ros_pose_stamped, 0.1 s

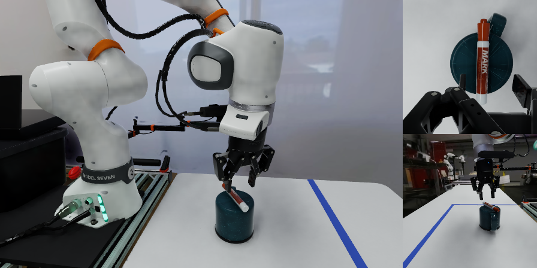R 336 -15 140, -9 18 -98, 89 45 0, 60. Camera 323 -492 418, -15 94 -30, 99 15 -3
pose: {position: {x: 0.3363, y: -0.0145, z: 0.1405}, orientation: {x: -0.520, y: -0.848, z: -0.053, w: 0.083}}
gripper: {position: 0.0601}

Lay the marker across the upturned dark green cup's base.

pose: {position: {x: 0.3361, y: -0.0251, z: 0.1997}, orientation: {x: -0.518, y: -0.850, z: -0.046, w: 0.082}}
gripper: {position: 0.0602}
